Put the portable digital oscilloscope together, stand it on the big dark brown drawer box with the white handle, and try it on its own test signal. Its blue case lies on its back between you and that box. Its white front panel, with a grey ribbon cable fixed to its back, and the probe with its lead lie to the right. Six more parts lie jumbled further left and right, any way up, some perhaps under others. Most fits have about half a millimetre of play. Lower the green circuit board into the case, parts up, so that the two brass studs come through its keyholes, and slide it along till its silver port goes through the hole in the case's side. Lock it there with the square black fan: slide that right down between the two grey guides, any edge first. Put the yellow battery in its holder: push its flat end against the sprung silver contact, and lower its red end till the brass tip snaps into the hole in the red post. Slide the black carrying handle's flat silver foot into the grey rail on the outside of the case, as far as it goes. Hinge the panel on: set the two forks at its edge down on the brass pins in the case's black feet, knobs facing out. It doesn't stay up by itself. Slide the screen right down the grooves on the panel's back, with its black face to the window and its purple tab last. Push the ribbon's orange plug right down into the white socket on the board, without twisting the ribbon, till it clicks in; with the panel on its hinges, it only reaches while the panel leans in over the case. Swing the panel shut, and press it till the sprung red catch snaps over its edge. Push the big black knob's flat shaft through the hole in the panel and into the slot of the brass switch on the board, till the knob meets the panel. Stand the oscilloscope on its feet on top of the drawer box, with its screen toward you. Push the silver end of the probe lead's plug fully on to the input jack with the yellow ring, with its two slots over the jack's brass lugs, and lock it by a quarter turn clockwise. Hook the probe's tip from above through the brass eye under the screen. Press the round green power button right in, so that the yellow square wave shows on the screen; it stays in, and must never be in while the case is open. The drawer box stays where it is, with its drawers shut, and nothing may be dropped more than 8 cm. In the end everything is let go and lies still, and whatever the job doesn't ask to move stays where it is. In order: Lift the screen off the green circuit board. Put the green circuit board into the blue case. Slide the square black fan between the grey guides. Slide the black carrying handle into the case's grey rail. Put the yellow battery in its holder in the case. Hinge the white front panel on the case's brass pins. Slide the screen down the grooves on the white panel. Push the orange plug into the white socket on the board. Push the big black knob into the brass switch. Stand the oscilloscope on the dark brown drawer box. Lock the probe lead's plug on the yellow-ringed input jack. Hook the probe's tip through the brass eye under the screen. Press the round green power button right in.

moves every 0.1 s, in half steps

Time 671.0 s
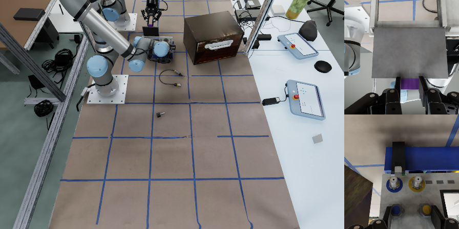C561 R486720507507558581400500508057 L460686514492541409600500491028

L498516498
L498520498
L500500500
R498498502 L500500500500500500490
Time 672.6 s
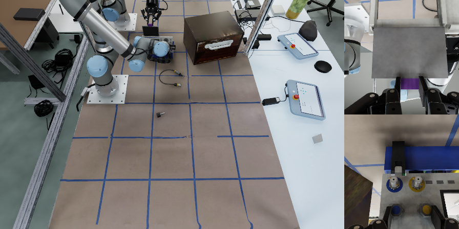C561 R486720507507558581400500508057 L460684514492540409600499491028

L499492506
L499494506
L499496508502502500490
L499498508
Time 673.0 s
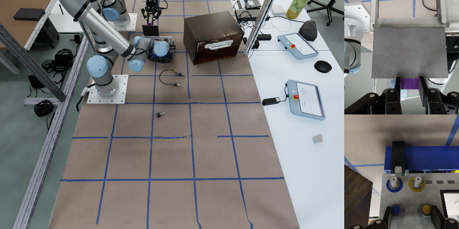C561 R486720508507558581400500508057 L460683515492540409600499491028

L499498508
L499498508
L499498506
L501500504
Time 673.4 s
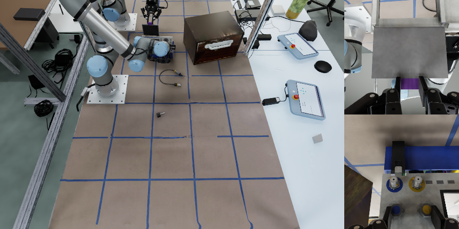C561 R486720508507558581400500508057 L460683516491541409600499490028

hold
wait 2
L500502498
L499502496
L499502494
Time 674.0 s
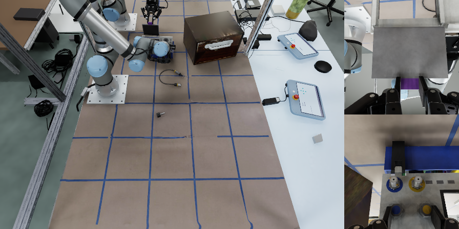C561 R486720508507558581400500508057 L460683516491541409600499490028

L497502494
L497504492
L497504492500500502490
L497506492
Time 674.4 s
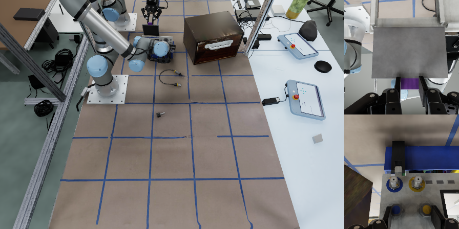C561 R486720508507558581400500508057 L460683515492541409600499490028

L495506493
L495506493
L495506493
L495508495
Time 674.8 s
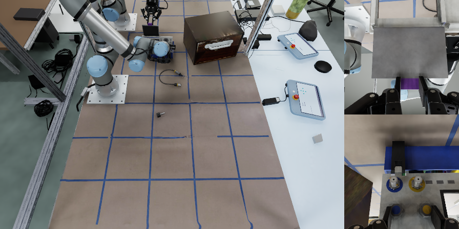C561 R486720508507558581400500508057 L460684515491541409600499490028

L497508496
L497508496
L498506498
L498504498
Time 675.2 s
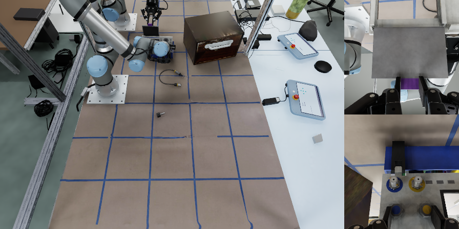C561 R486720508507558581400500508057 L460684514491541409600499490028

L496504499
L496502499
L496502499
hold
hold
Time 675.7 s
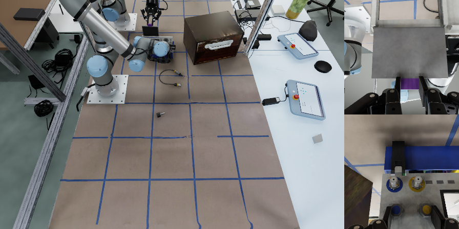C561 R486720508507558581400500508057 L460685514491541409600500490028

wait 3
L502500500
L502502500502498500490
hold
L502504500
L502506500
L500508500
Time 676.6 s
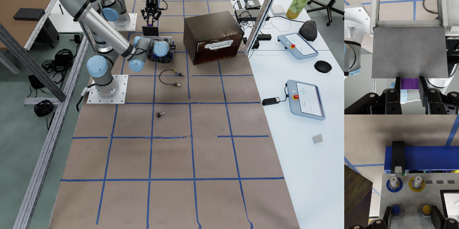C561 R486720508507558581400500508057 L460685514492542410600500491028

L500508500
L500508500
L500508500
L500508500
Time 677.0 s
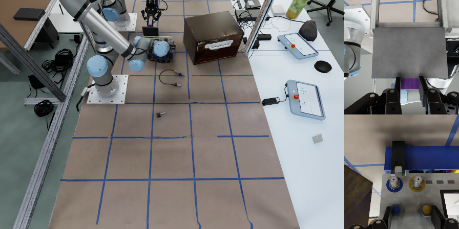C561 R486720508507558581400500508057 L460686514492542410600500491028

L500508502
L500508502
L500510502
L500512502
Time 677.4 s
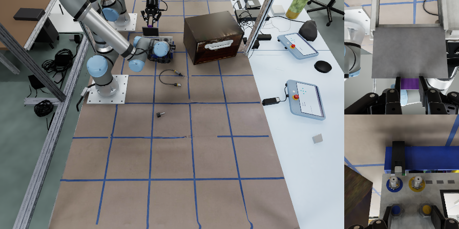C561 R486720508507558581400500508057 L460687514492542410600500491028

L500514502
L500518502
L500520500
L500520500
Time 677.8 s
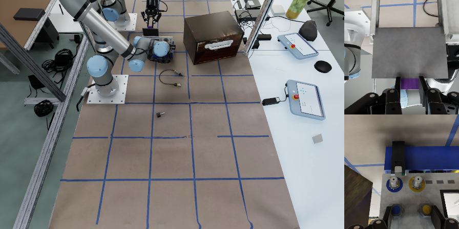C561 R486720508507558581400500508057 L460689514492542410600500491028

L500522500
L500520500
L500520500
L500520500
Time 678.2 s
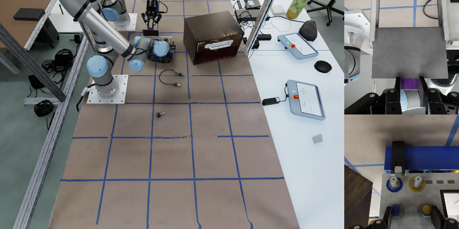C561 R486720508507558581400500508057 L460691514492542410600500491028

L500520500
L500520500
L500520500
L500522500
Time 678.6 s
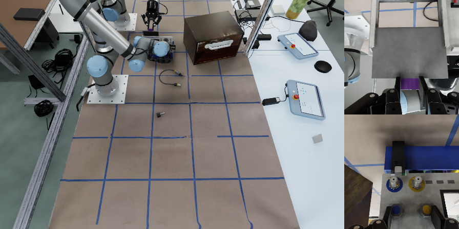C561 R486720508507558581400500508057 L460693514492542410600500491028

L500522502
L500522502
L500520502
L500520500
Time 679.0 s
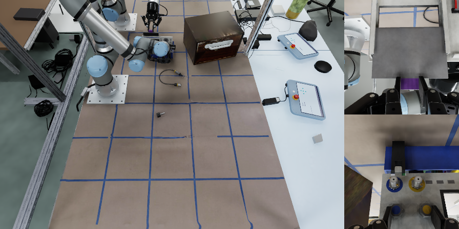C561 R486720508507558581400500508057 L460696514492542410600500491028

L500520500
L500522500
L500520500
L500520500
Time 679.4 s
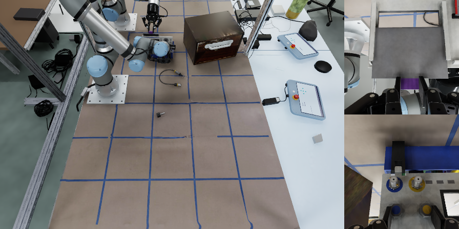C561 R486720508507558581400500508057 L460698514492542410600500491028

L500520500
L500520502
L500520502
L500520502
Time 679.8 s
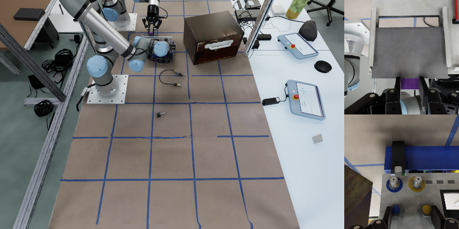C561 R486720508507558581400500508057 L460701514492542410600500491028

L500516502
L500516500
L500516500
L500514500
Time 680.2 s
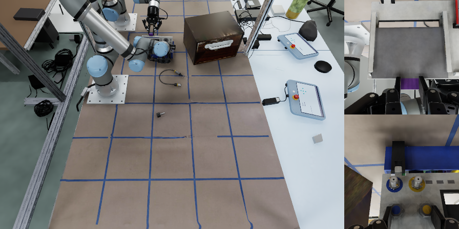C561 R486720508507558581400500508057 L460703514492542410600500491028

L500514500
L500512500
L500512500
L500510500
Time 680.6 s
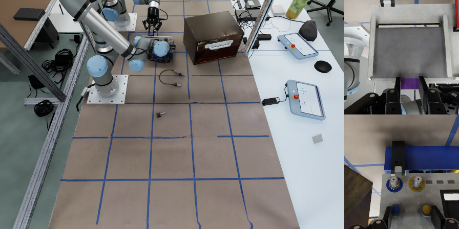C561 R486720508507558581400500508057 L460704514492542410600500491028

L500508500
L500508502
L500508502
L500508502
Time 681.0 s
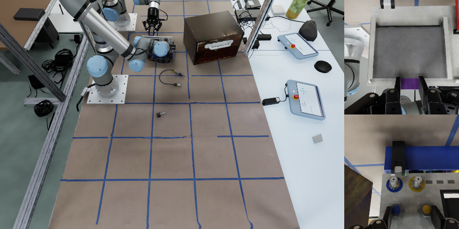C561 R486720508507558581400500508057 L460705514492542410600500491028

L500508502
L500508500
L500510500
L500508500
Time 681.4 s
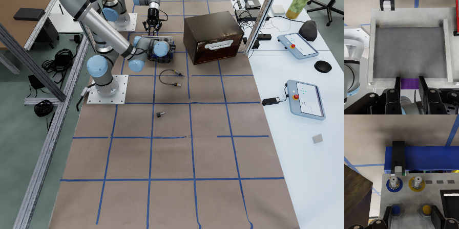C561 R486720508507558581400500508057 L460706514492542410600500491028

L500508500
L500508500
L500508500
L500506500
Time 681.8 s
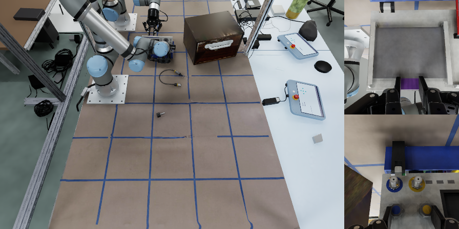C561 R486720508507558581400500508057 L460707514492542410600500491028

hold
hold
hold
hold
hold
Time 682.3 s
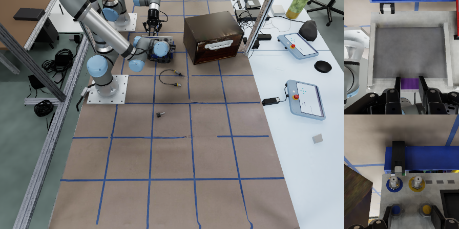C561 R486720508507558581400500508057 L460707514492542410600500491028

L500500502500500500519
L500500502500500500519
L500498502500500500519
L500498502500500500519
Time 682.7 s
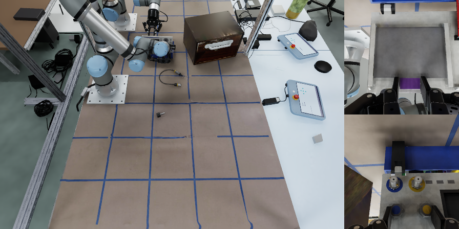C561 R486720508507558581400500508057 L460707514492542410600500491040

L503488518500500500514
L503478534
L508456565500500498500
L511438595499502496500
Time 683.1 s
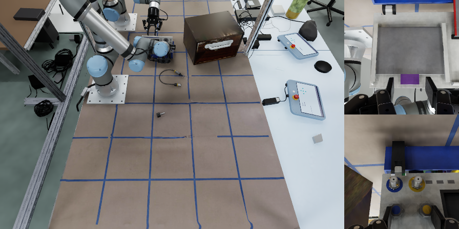C561 R486720508507558581400500508057 L460705518492542410600500491047

L516424591497508482500
L520418578495514470500
L522420551496518460500
L525426530494522452500
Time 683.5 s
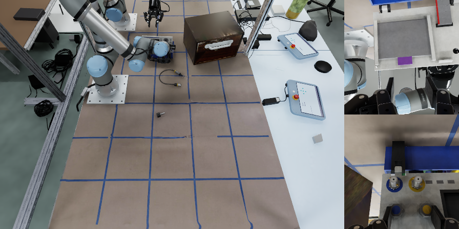C561 R486720508507558581400500508057 L463696528492542409599490486047

L527430516496524448500
L528434508495524446500
L529436503495524444500
L529438502495524444500
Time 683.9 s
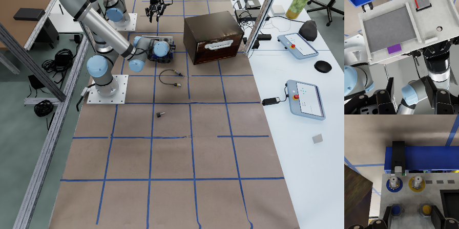C561 R486720508507558581400500508057 L466688529492542409592469477047

L522452500494536422500
L516468499492546398500
L510480498489556378500
L504490499488564364500
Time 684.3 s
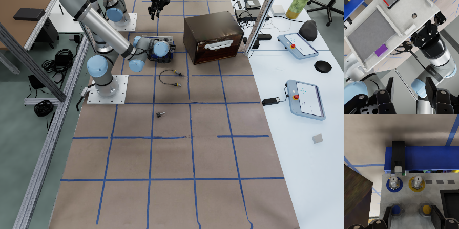C561 R486720508507558581400500508057 L468684529492542409569436465047

L502494498491550392500
L500498498494536424500
L500498498497520456500
L502498500499510478500
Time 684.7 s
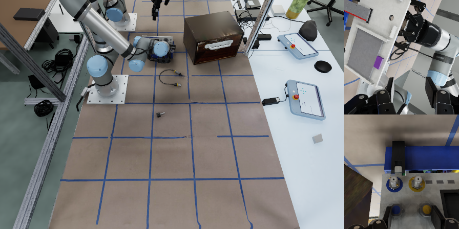C561 R486720508507558581400500508057 L468683529492542409534416458047

L502500500498506490500
L502502500499504492500
L504508499500506490500
L506520499503512479500
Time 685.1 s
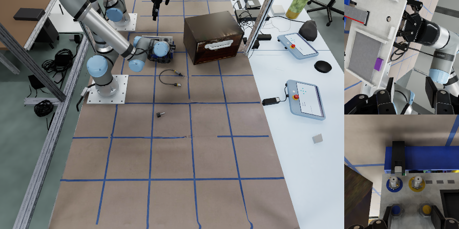C561 R486720508507558581400500508057 L468683529492542409529414458047

L510532498505518469500
L514546498507526454500
L518560499509534442500
L522572499511542431500
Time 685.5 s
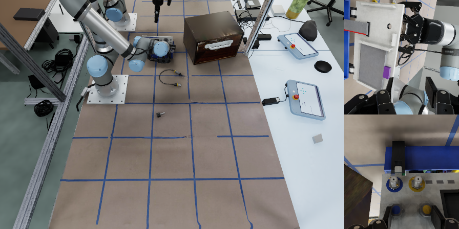C561 R486720508507558581400500508057 L470688529490546411508412454047

L524584500512548423500
L528594500513556415500
L530600499514560409500
L533606501513566405500
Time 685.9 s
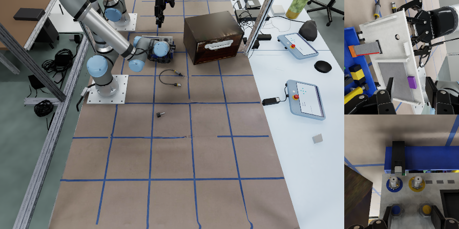C561 R486720508507558581400500508057 L473699529489554416467419452047

L535608501515570402500
L535610501515572402500
L535608501515574404500
L535606501516574408500
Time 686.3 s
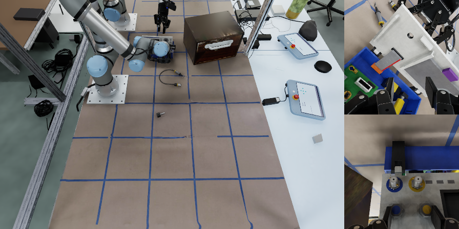C561 R486720508507558581400500508057 L477712529489563424425444465047

L535600501514572413500
L533594501515568419500
L531586501515564427500
L526576500514556435500
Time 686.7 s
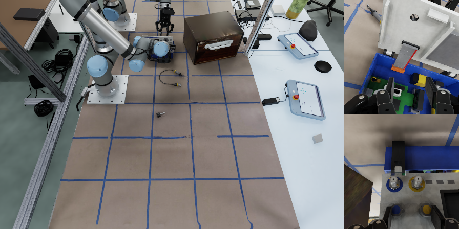C561 R486720508507558581400500508057 L481723529491572431403477488047

L522564500512548445500
L516552499510540458500
L512538500507528470500
L506526501505518481500
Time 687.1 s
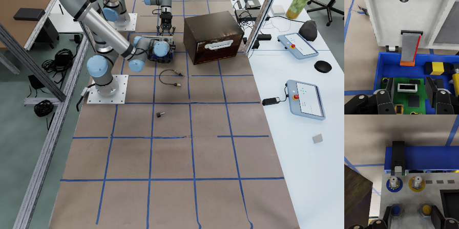C561 R486720508507558581400500508057 L484729529494576435400497506047

L504514499502508489500
L502508500
L500504500
hold
